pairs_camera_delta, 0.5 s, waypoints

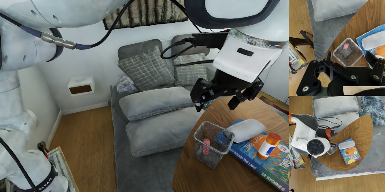R 191 35 389, 1 67 75, 100 -4 3, 83. Camera 451, -2 -84 -55

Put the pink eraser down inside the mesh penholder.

position x=+0 y=+1 z=+2 rotation rx=+0.1 ry=-0.1 rz=+0.0
